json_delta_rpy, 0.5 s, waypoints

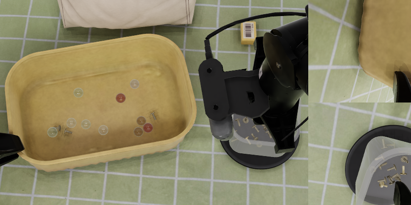R 359 -138 63, 8 4 -100, 98 17 9, 13. L 299 186 65, 40 -71 -58, 28 -50 82, 13. Camera 14 -15 865, 40 2 -91, 4 -100 -1

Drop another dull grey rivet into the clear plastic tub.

{"right": {"position": {"x": 2.3, "y": 29.6, "z": 30.9}, "rotation": {"roll": 1.4, "pitch": 1.6, "yaw": -16.1}, "grip": 0.12}, "left": {"position": {"x": -0.1, "y": 0.1, "z": -0.1}, "rotation": {"roll": 0.0, "pitch": 0.0, "yaw": 0.1}, "grip": 0.12}}
